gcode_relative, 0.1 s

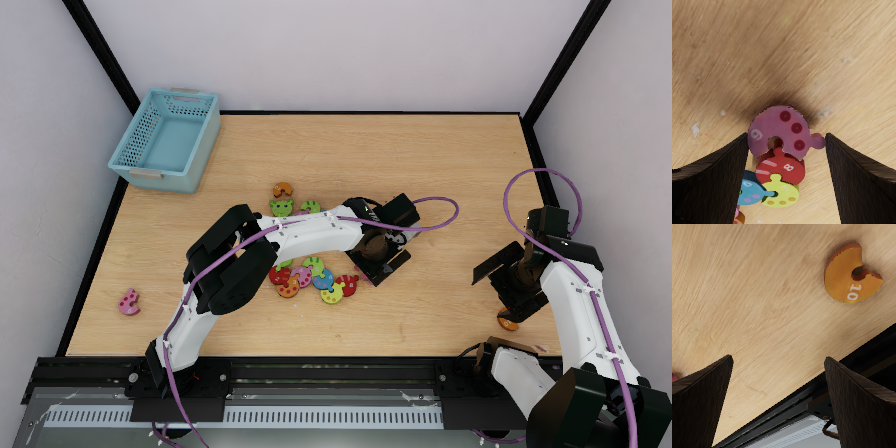R 153 -326 85, 19 -7 -98, -84 -54 -12, 75. L 236 -79 31, 18 -23 -96, -79 -61 0, 62. Camera -119 -3 849, 50 0 -86, 0 -100 0

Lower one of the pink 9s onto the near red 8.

T1 G91 G1 X-0.2 Y-7.3 Z-2.1 A-0.8 B0.2 C-3.8 S74.9
T2 G91 G1 X0.0 Y0.0 Z0.0 A0.0 B0.0 C0.0 S48.0
